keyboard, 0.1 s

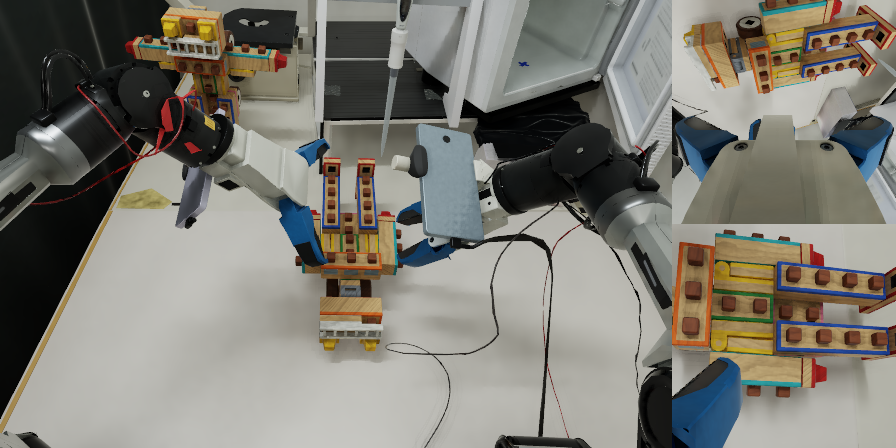R 127 525 439, -54 79 29, 3 -33 94, 46. L 7 468 443, 59 77 23, 0 -28 96, 52. Camera 705, 4 75 66, 100 -5 0

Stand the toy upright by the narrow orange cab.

L> d3 f13 w1 k2
